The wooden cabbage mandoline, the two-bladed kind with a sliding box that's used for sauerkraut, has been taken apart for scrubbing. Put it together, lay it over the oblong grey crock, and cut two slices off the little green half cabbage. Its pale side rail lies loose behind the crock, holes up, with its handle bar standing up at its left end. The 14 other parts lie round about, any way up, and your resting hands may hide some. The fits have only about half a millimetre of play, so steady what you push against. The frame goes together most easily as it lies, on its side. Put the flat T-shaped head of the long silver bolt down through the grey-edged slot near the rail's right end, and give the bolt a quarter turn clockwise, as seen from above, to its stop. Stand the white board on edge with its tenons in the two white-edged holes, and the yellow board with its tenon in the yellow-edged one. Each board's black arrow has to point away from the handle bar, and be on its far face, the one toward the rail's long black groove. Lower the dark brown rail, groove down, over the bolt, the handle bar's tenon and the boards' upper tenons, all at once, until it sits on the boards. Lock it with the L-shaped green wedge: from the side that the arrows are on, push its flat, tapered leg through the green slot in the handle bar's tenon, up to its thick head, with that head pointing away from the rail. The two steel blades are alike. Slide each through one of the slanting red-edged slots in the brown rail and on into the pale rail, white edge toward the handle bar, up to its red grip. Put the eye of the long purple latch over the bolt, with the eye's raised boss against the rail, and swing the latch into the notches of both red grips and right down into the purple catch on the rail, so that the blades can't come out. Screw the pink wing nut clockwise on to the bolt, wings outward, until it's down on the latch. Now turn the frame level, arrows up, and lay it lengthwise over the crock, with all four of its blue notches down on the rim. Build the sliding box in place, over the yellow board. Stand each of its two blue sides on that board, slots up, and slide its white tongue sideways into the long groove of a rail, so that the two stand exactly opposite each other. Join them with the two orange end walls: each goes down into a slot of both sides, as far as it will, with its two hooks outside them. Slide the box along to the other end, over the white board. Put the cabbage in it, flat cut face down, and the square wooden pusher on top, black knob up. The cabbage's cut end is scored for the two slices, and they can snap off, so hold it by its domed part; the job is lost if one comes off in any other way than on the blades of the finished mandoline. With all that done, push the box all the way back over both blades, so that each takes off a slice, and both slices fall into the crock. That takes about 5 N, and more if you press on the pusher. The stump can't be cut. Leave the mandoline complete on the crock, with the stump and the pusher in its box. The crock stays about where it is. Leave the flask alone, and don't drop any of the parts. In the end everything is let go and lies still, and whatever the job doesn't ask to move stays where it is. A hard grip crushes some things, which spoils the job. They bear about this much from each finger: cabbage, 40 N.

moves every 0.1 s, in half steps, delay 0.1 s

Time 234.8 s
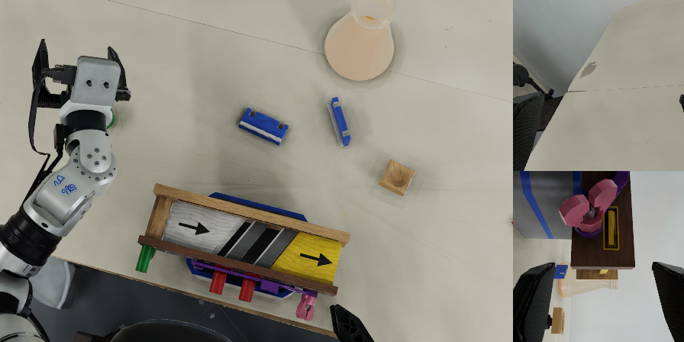C575 R524707262449497586499400496058e563665216 L444696345485524596590544503081e425689266

L623554463437526473500
L627544454440528476500
L628544450440530478500
L629538443445530481500
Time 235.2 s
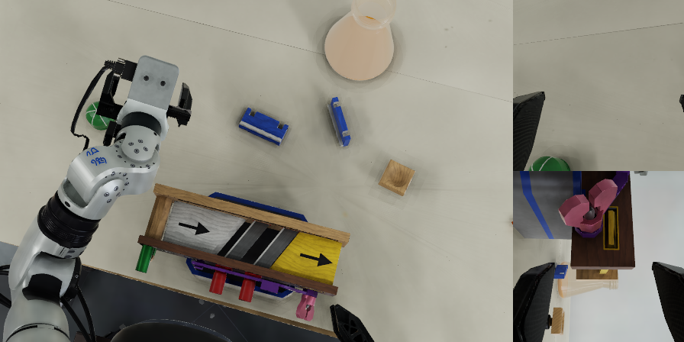C575 R524707262449497586499400496058e563665216 L468707338508560580594523474081e439691272

L630532437447530483500
L621530437452524488500
L610530439458518493500e558474514
L579534456469506500500e541478510
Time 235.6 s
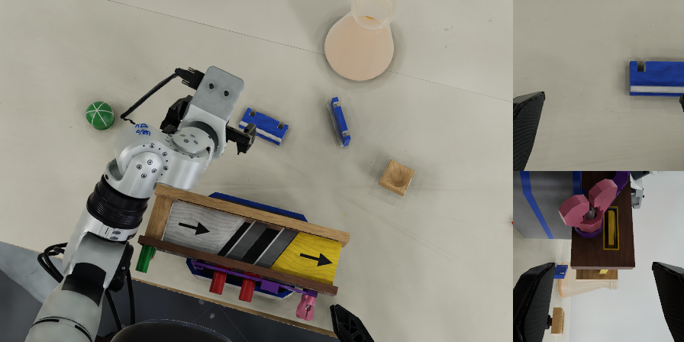C575 R524707262449497586499400496058e563665216 L491714326526580554589502454081e453689275

L551536473479494507500
L528522486491494506500
L514502499
L506488507
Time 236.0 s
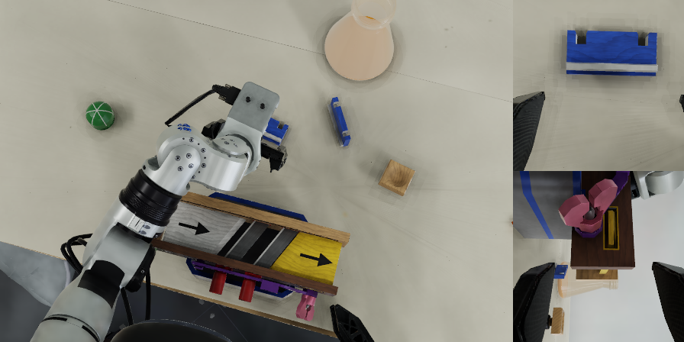C575 R524707262449497586499400496058e563665216 L499721320524588542589497455081e459687276

L505488505
L507486505
L508486507
L507486505
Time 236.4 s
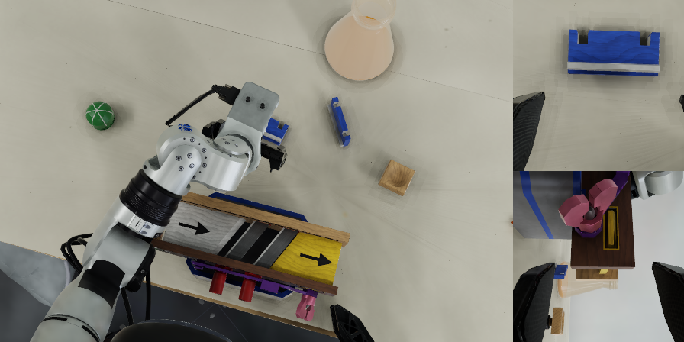C575 R524707262449497586499400496058e563665216 L499721321523588542590498456081e459687276

L507490503
L504496501
hold
hold
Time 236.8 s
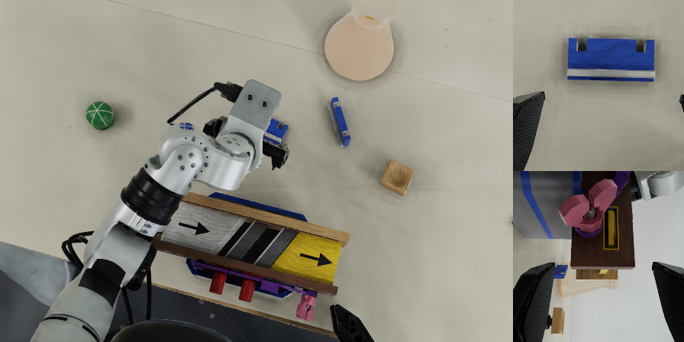C575 R524707262449497586499400496058e563665216 L500720321523587543589498455081e459687276

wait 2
L503512503
L506524509
L503530514
L498530517
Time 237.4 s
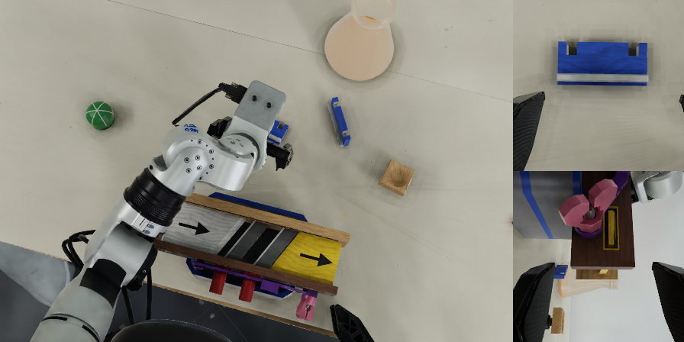C575 R524707262449497586499400496058e563665216 L502721322525587543589497454081e459686276

L497526515502498502500
L496516509
L496512509
L493516508
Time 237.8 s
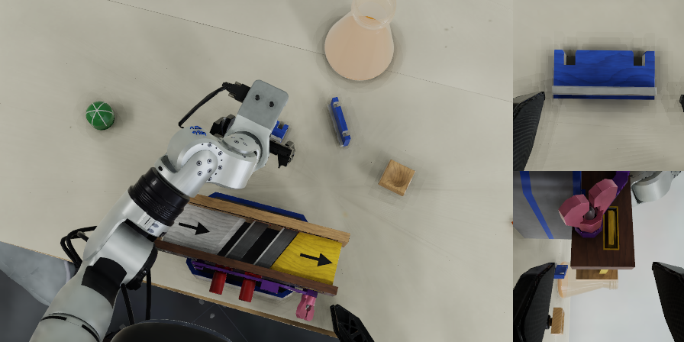C575 R524707262449497586499400496058e563665216 L503725323525586544589498454081e460686276

L494520510
L496516511
L496514511
L495510507498498502460
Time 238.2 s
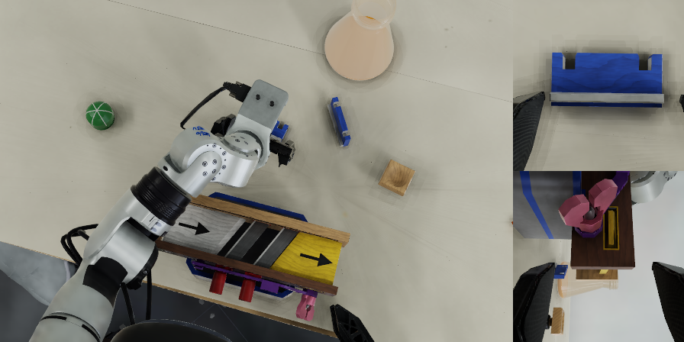C575 R524707262449497586499400496058e563665216 L503727325525586544589498454081e460685277

L495506503498498502460
L496504501500500502460
L496504501500500502460
L496504501500500502460
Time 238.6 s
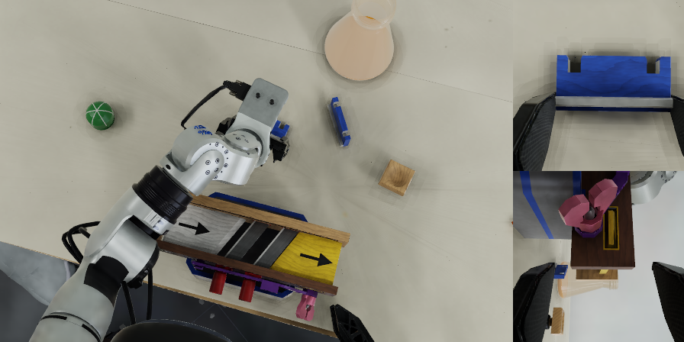C575 R524707262449497586499400496058e563665216 L502728325524586544589499454065e460684277

L496504499498498500460
L496504499
L496504499
L498504498
L498502498
L498502500
L498502500
